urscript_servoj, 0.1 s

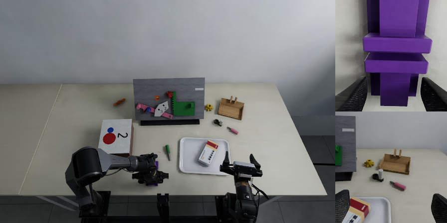R joints 2 0 0 -1 18 0, 180 -323 189, 97 -10 -23, -10 -99 1, 98. L joints -69 102 -45 -2 38 -66, 109 58 24, 0 0 -100, 5 -100 0, 64. Camera -168 -41 1030, 56 3 -83, 4 -100 -1
servoj([0.0363, 0.0016, 0.0084, -0.0108, 0.3189, 0.0003]) # right
rq_move(0) # right
servoj([-1.1957, 1.7771, -0.7803, -0.0422, 0.6587, -1.1514]) # left
rq_move(89) # left

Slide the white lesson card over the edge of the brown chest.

servoj([-1.1603, 1.6675, -0.8358, -0.0269, 0.8196, -1.1844]) # left
rq_move(88) # left
